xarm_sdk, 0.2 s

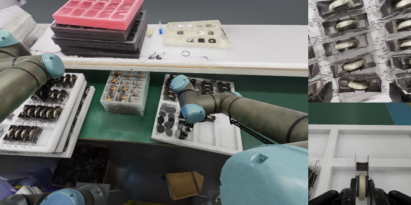R 415 -254 69, -8 -58 -81, -99 14 0, 21. L 464 526 185, 3 2 -100, 96 -29 3, 87. Camera 73 -2 753, 53 5 -85, 5 -100 -3
right.set_servo_cartesian([415.0, -253.7, 68.5, -179.7, -36.1, -98.3])
right.set_gripper_position(200)
left.set_servo_cartesian([464.2, 525.6, 185.1, 178.3, -1.4, 73.3])
left.set_gripper_position(847)

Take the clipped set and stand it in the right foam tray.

right.set_servo_cartesian([414.4, -254.6, 56.0, -179.8, -36.1, -98.3])
right.set_gripper_position(0)
left.set_servo_cartesian([464.2, 525.6, 166.7, 178.5, -1.3, 73.1])
left.set_gripper_position(846)
